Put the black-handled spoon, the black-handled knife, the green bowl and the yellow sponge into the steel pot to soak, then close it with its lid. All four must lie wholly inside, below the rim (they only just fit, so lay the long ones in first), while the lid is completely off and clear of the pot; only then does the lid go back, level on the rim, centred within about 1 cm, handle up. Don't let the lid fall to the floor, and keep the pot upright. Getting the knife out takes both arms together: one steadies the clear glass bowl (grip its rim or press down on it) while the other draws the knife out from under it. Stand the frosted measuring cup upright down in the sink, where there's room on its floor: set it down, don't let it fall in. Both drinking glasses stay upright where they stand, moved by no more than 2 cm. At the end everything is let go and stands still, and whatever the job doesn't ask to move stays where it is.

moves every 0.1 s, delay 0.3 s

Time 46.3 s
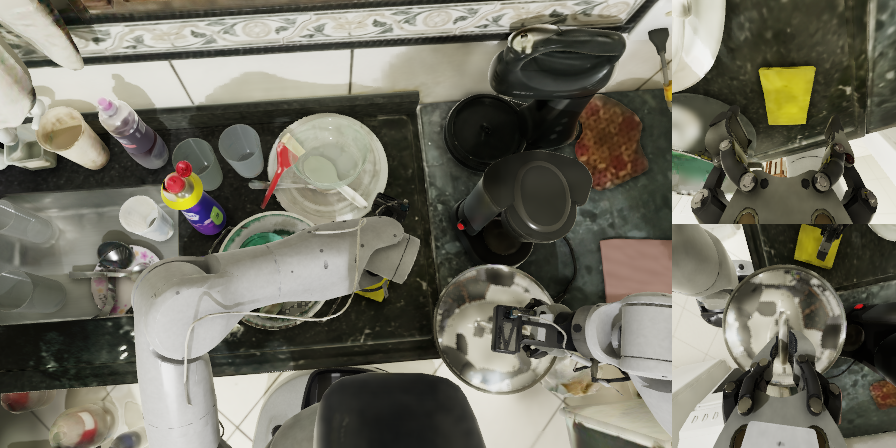C577 R570718254449586507513499599014e641679183 L521754288505600508593499463105e452657259

L500521499
L500525499e510507503
L500524500500500501495e512505502
L498520501500500502495
L498517502500500501494
L499516501
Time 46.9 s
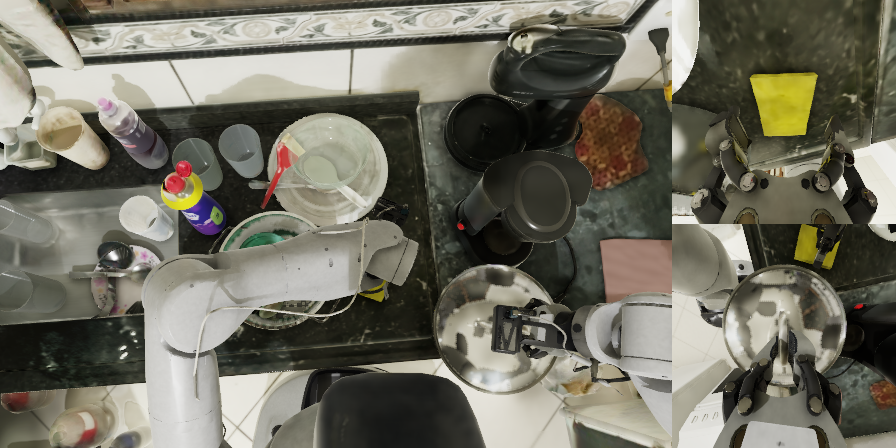C577 R570718254449586507513499599014e641678183 L522763288505600508593498463104e454660260

L499509500500500500488
L499503500500500500488
L499501500500500500488
L499501500500500500488
L499501500500500500488e502497498
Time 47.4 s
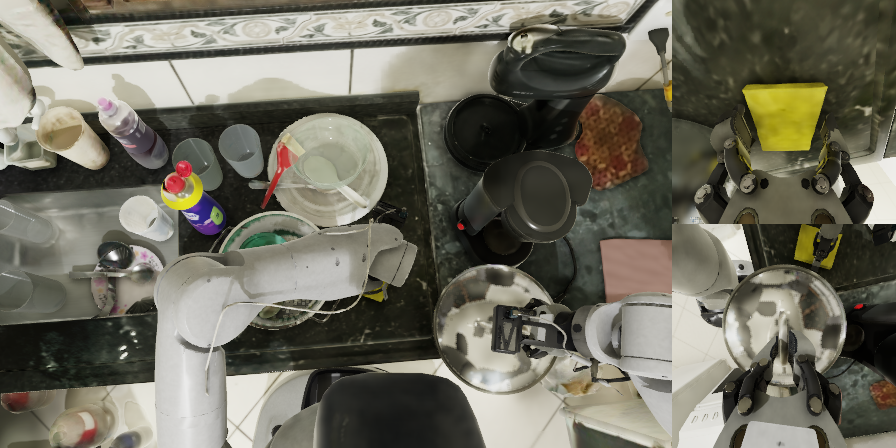C577 R570718254449586507513499599014e641678183 L522769289504600508593499463092e456663261

L499500500500500500488e502496498
L499500500500501501488
L499500500500500500488
L500500500500500500494
L500500500500500500494
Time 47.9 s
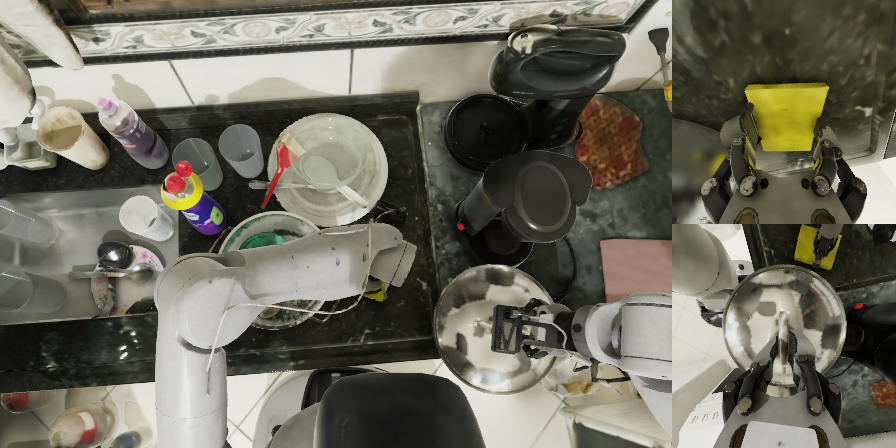C577 R570718254449586507513499599014e641678183 L522769289504600508593499463076e457663261

L500500500500500500494
L500500500500500500504
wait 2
L503490502
L505481503
L510460506
L511446506
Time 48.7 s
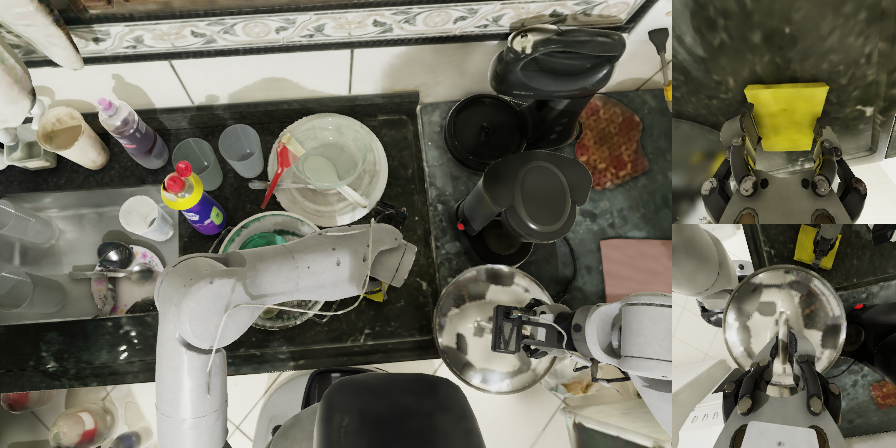C577 R570718254449586507513499599014e641678183 L522769288504600508593499463076e457661260

L509434507
L504431505
L488436503
L474444503
L453469500501501500500
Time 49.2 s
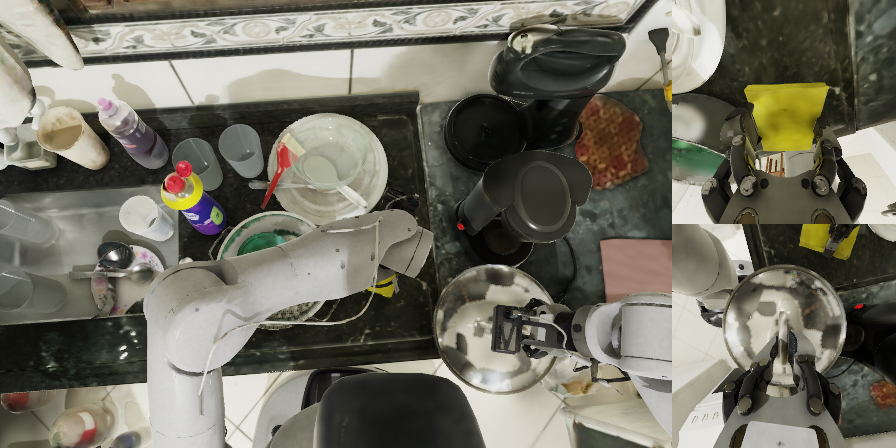C577 R570718254449586507513499599014e641678183 L524743289503600506593499463076e454650254

L439490499
L430502497
L431502497500501500500
L432502497
L432502496
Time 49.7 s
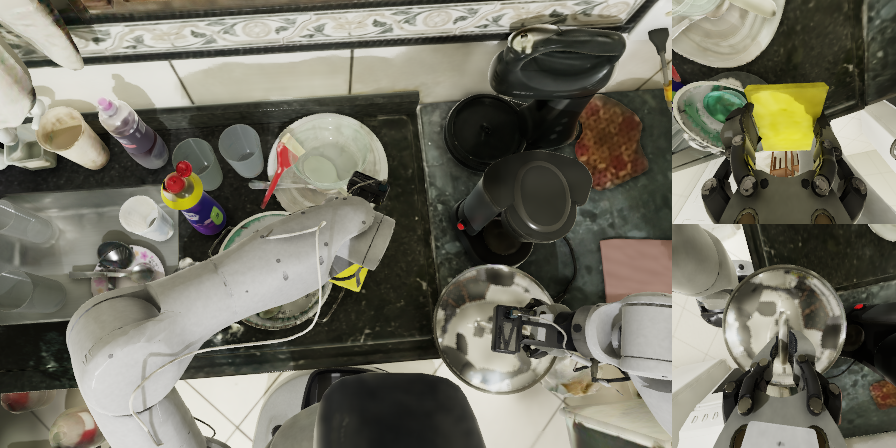C577 R570718254449586507513499599014e641678183 L501729291504600508592500461076e437640244

L441512497500500499500
L449522497
L471534497
L490541498
L498537496
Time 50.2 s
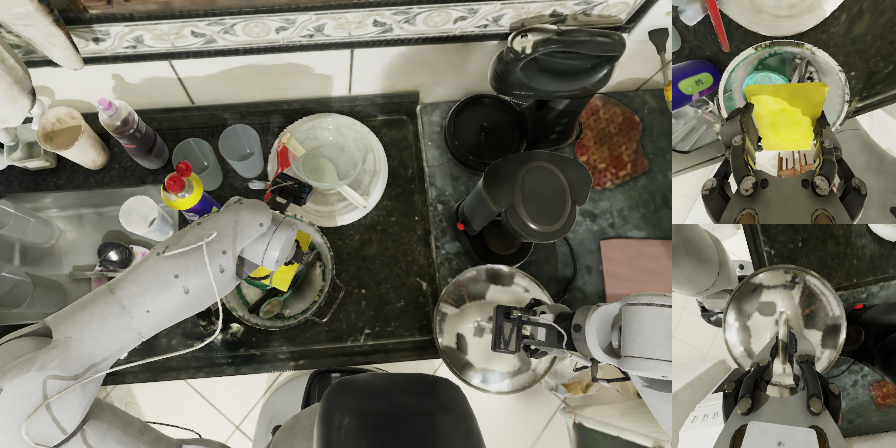C577 R570718254449586507513499599014e641678183 L472733291505600508591499459076e416642236

L499530496
L500522499
L500520498e498512510
L499512499499501501518e498509506
L501505498499501500518
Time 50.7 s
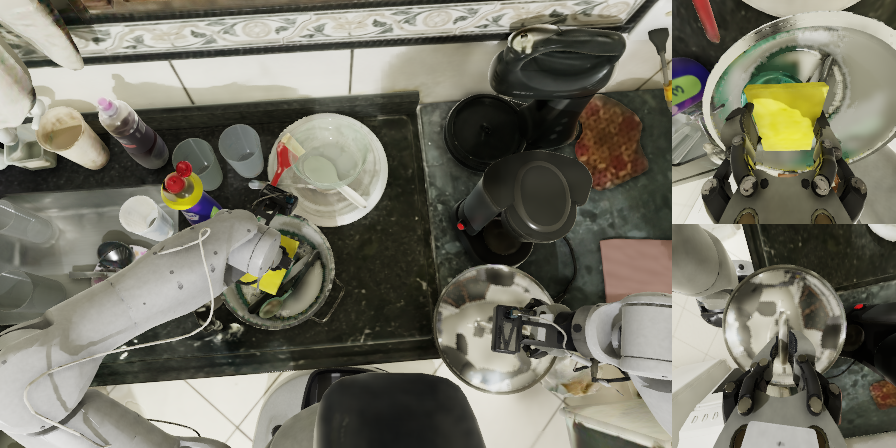C577 R570718254449586507513499599014e641678183 L468749291505600508591499460076e412647239

L501500501500500500513
hold
hold
hold
hold
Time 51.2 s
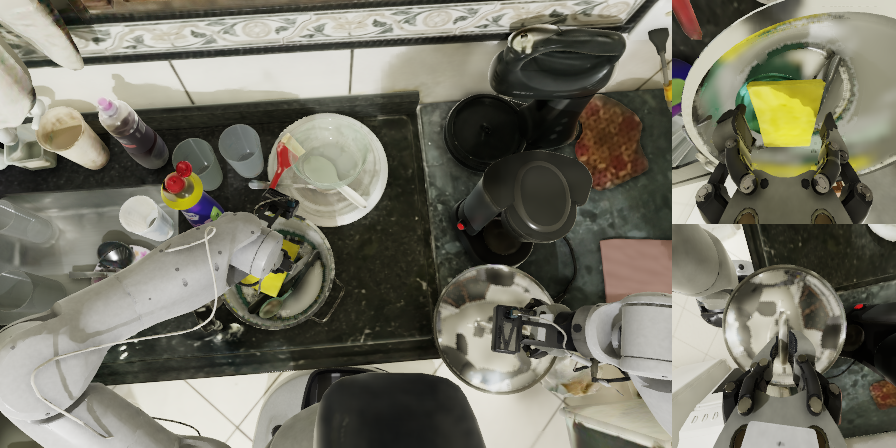C577 R570718254449586507513499599014e640677183 L467753290504600507591499459093e412649240

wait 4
R491500502500499500490 L500491500
R482500504500498500490 L500483500
R466501507499495500490 L501464502
R455503508499493499490 L501452501
R446504510498491498490 L495442500503502499500
R442504511498491498490e467457552 L489441496503503498500
R440505512499491497490e464467556 L473453486504507497500
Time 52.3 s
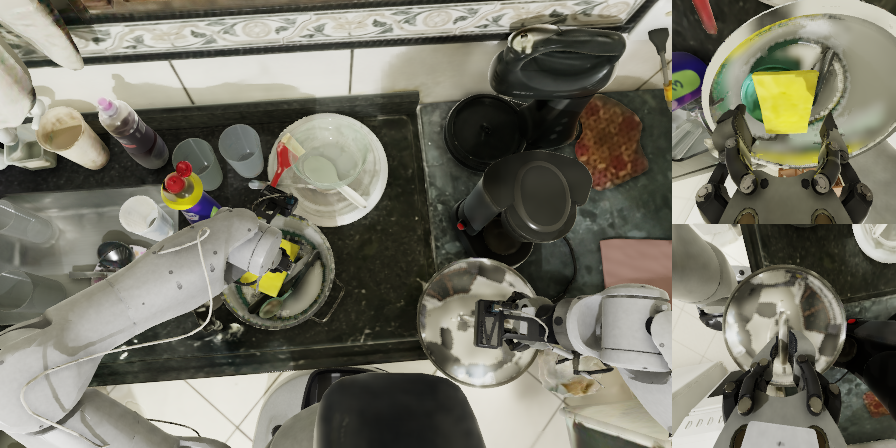C577 R557717258447585506508498600014e636667192 L467741290504600506591499459093e409647235

R438504512499490499490 L459467478505510497500
R438503512499490499490 L451481470505511497500
R438503513500490498490 L451486469506512496500
R437503512500490499490e450493549 L452489468505512495500
R437502512499491499490e451502547 L453488469505512495500e470560446
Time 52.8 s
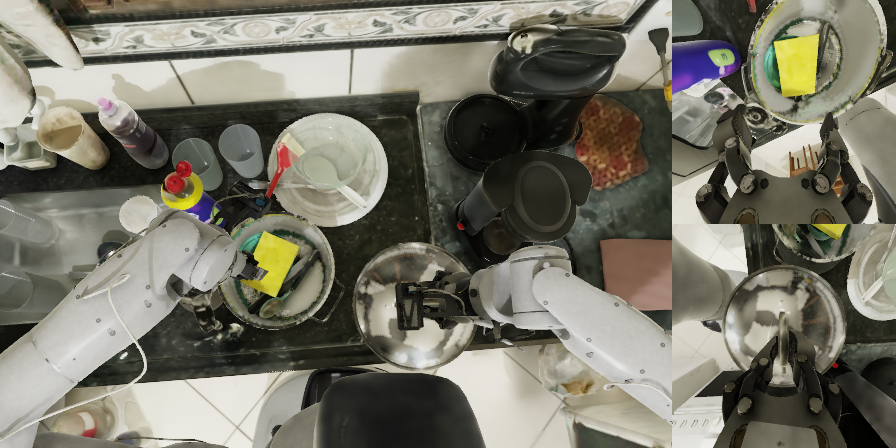C577 R530717265448585498494499600014e621650213 L454722283508599510585499448093e398648218

R437502511499491500490 L458488472506511495500e494519437
R436501512500490500490 L452487470506512496500e510490425
R436502512500490500490 L455488472505510496500e516483430
R435501512499491500490e441520533 L461490476504506496500e519483440
R436503511499491499490e441527530 L478494488503500498500
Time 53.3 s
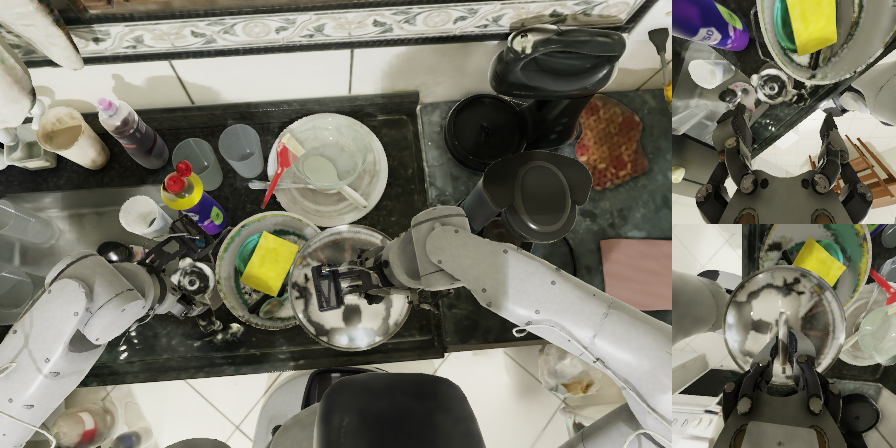C577 R497717274450586489477498597014e594648237 L431716270515598514571499430093e383667193

R436504510499491501490 L494499497
R454516506499494501490 Le510484495
R473527503 Le513478495
R490528500e495525514 L499502498
R497524499e503523513 L500502498
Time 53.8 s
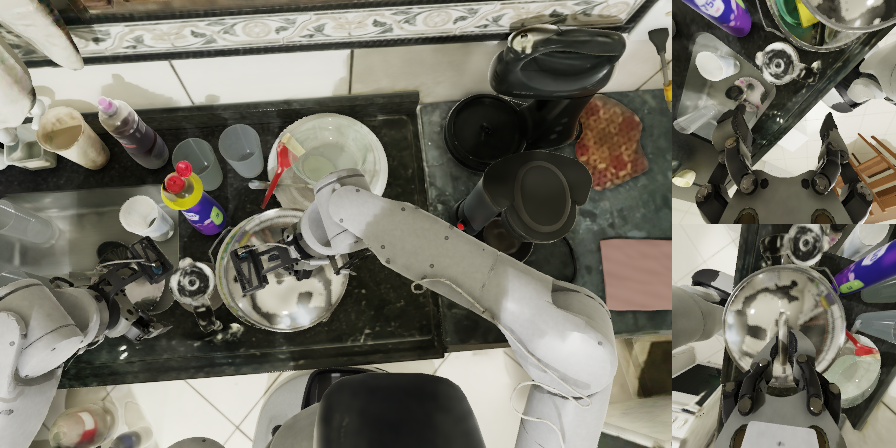C577 R469719281452586482463498593014e569657250 L422713265521596518568499426093e387661177

R499512497 Le510485498
R500504498 Le511484498
hold
hold
hold
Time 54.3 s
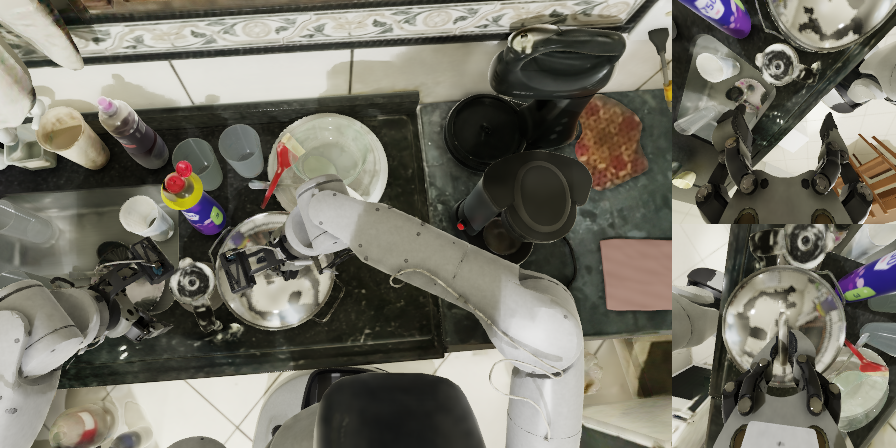C577 R467729281452586482463499593014e565664254 L421714264519597517568499427093e390656176

hold
hold
hold
hold
hold
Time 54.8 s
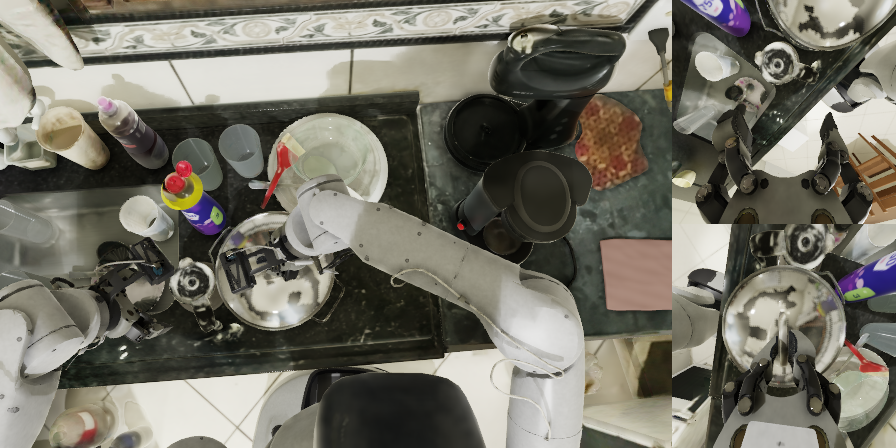C577 R467728281452586481463499593014e566664254 L421714264520597517568499426093e392654175

R500501500
R500503500
R500504500
R500505500
R501503501e503509504
R501504500e503511505
R500504500
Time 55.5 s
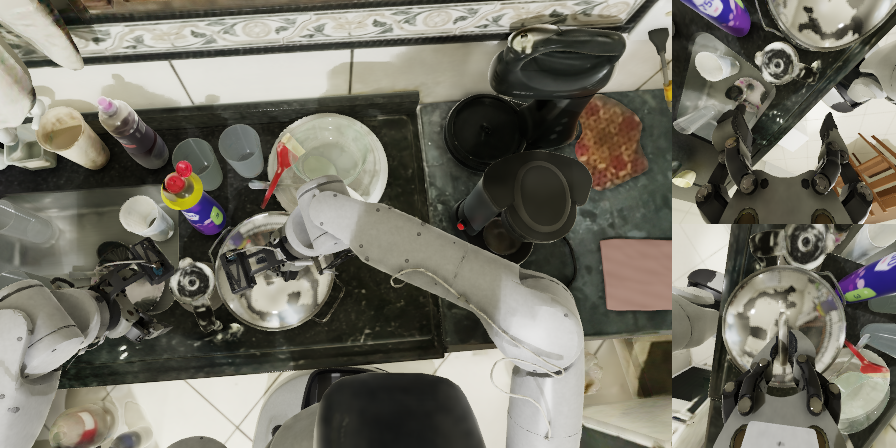C577 R466729281452586481463499593014e566665254 L421714264520597517568499426093e392654175

R500505499
R500500500
hold
hold
hold
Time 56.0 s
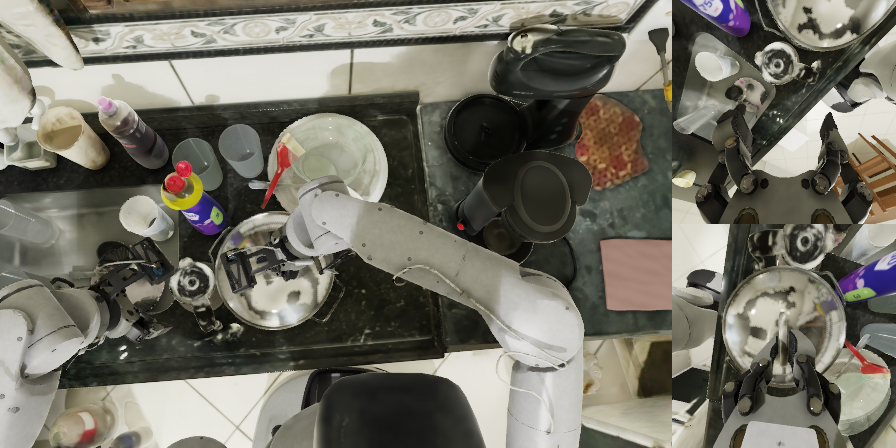C577 R466730281451585482463499593014e567668255 L421714264520597517568499426093e392654175

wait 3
R500501500500500501528
R500501500500500501528
R501501500500500500523
R500500500500500500505
hold
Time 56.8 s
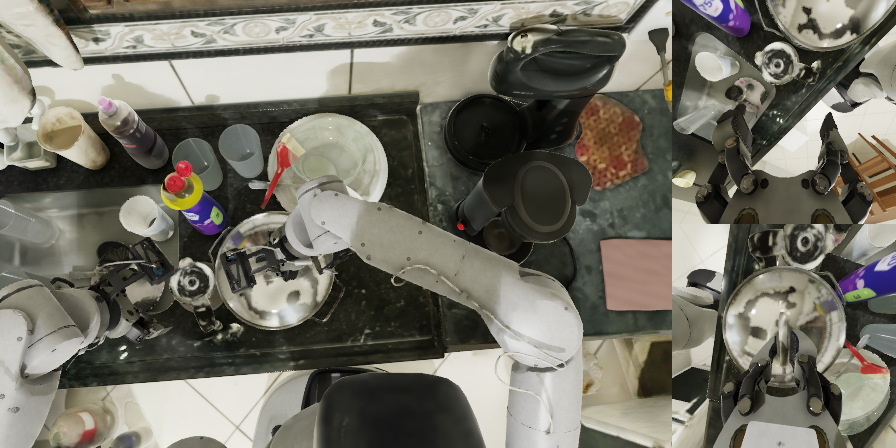C577 R466730281451585481463499593026e566668255 L421714264520597517568499426093e392654175

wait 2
R504493502500502500500
R508486504500503500500
R520473507501508500500
R528464509501512500500
R543464509501517500500e549482489
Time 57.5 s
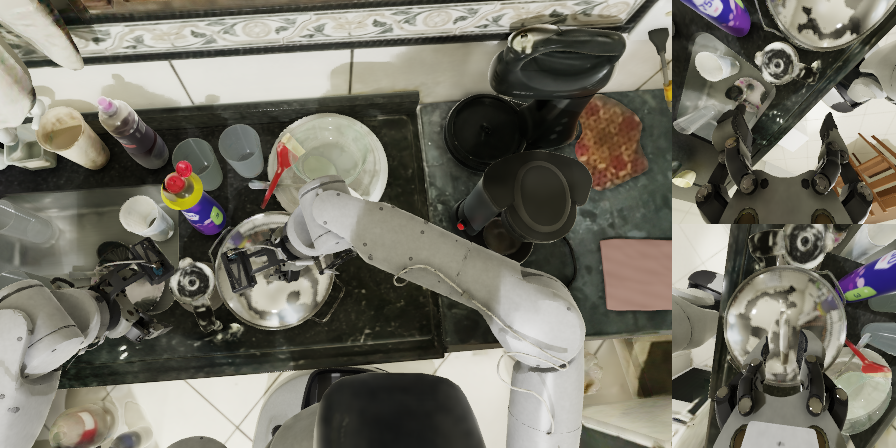C577 R468728282451585482465499594040e571666254 L421714264520597517568499426093e392654175

R552469507501521501500e559485485
R554473504500521501500
R551474504500520500500
R538482504501514500500
R526488503501510500500
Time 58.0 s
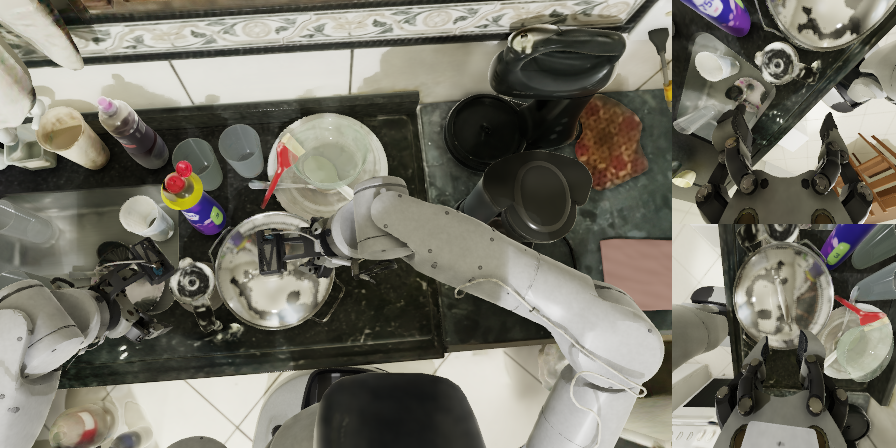C577 R488713285448585498495499600040e588659248 L421714264520597517568499426093e392654175

R513495501500505500500
R505498500
hold
hold
hold
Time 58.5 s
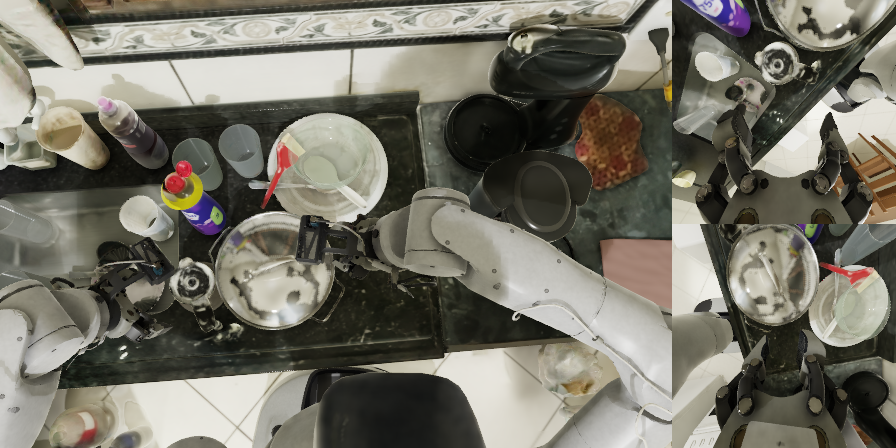C577 R499708286448585507511499599040e600655241 L421714264520597517568499426093e392654175

hold
hold
hold
hold
hold
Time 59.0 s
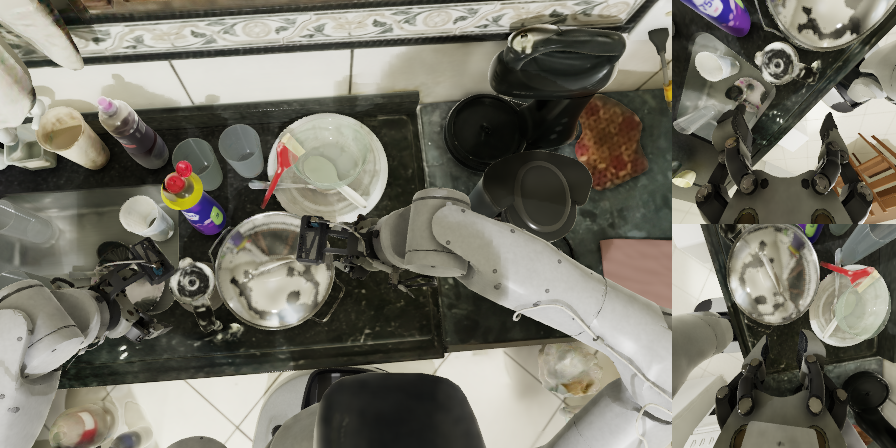C577 R499708286448585507511499599040e600655241 L421714264520597517568499426093e392654175

hold
hold
hold
hold
hold
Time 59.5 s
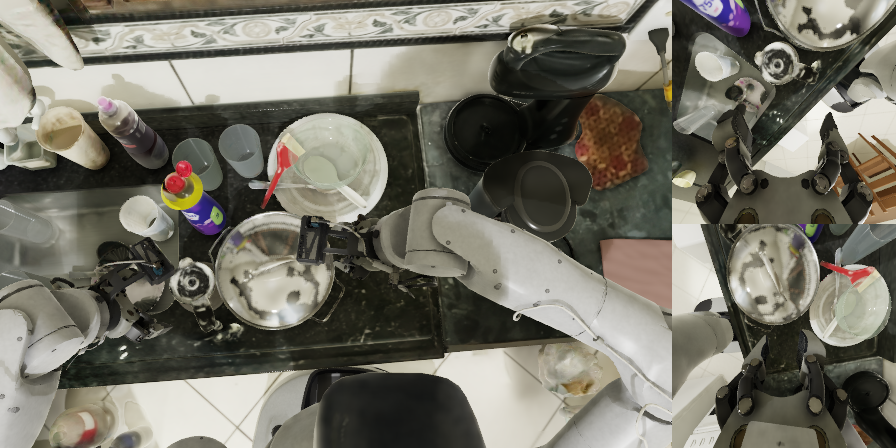C577 R499708286448585507511499599040e600655241 L421714264520597517568499426093e392654175

done
